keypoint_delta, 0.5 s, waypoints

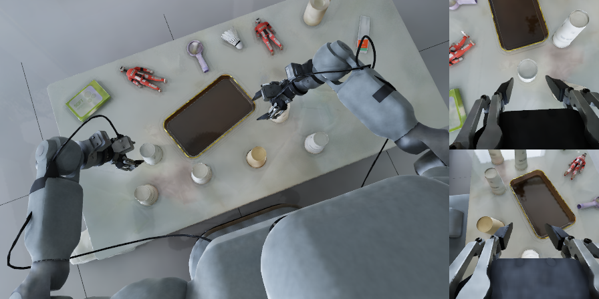R 104 1002 337, -56 82 -13, -24 0 97, 67. L -284 1043 203, 37 91 20, 47 0 -88, 66. Camera 1156, 0 98 20, 100 0 0

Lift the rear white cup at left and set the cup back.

R500500500499500504501500496 L514522509502500497498500505
